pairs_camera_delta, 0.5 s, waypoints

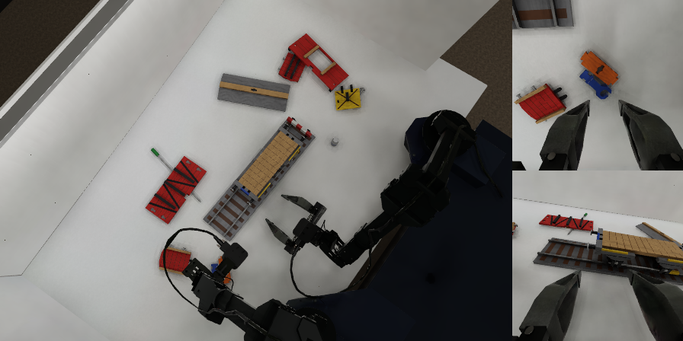R 58 105 1229, -75 -52 41, 58 -82 1, 69. L -109 294 1192, 0 22 98, 75 64 -14, 43. Camera 1280, 0 -21 -98

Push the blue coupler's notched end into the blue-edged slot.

R: position x=+0 y=+0 z=+0 rotation rx=+0.0 ry=+0.1 rz=+0.0 grip=+1 | L: position x=+0 y=+11 z=+40 rotation rx=+0.5 ry=+0.1 rz=-0.4 grip=-1
